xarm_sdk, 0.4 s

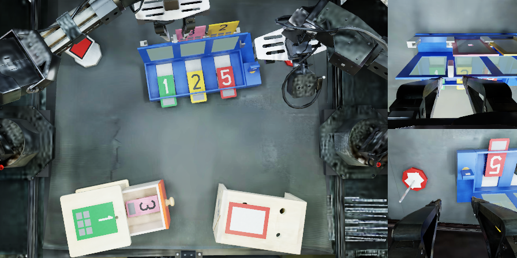R 204 -209 170, 0 -1 -100, -14 99 -1, 41. L 251 28 166, -15 -4 -99, 15 -99 2, 28. Camera -1 1 853, 5 -2 -100, 0 -100 2
right.set_servo_cartesian([203.7, -208.9, 169.9, -179.7, 0.1, -172.0])
right.set_gripper_position(544)
left.set_servo_cartesian([250.8, 28.2, 165.8, 178.9, 8.8, 8.2])
left.set_gripper_position(373)

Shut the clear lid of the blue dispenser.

right.set_servo_cartesian([203.4, -208.9, 169.8, -179.7, 0.1, -171.9])
right.set_gripper_position(542)
left.set_servo_cartesian([253.1, 29.7, 141.4, 180.0, 12.2, 8.5])
left.set_gripper_position(377)
